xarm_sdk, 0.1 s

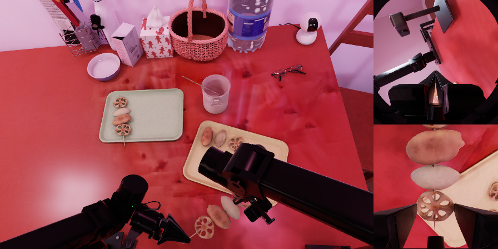R 155 -79 130, 7 -11 -99, 79 61 -1, 54. L 50 62 102, -33 -89 -30, 39 16 -91, 1. Camera 2 -4 778, 48 11 -87, 7 -99 -9
right.set_servo_cartesian([155.0, -79.0, 130.3, -179.4, 7.2, 127.6])
right.set_gripper_position(524)
left.set_servo_cartesian([49.8, 61.7, 101.9, -108.5, 16.8, 154.0])
left.set_gripper_position(13)

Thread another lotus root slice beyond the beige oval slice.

right.set_servo_cartesian([155.1, -78.9, 130.2, -179.5, 7.2, 127.5])
right.set_gripper_position(486)
left.set_servo_cartesian([49.8, 61.7, 101.7, -108.5, 16.9, 154.0])
left.set_gripper_position(0)
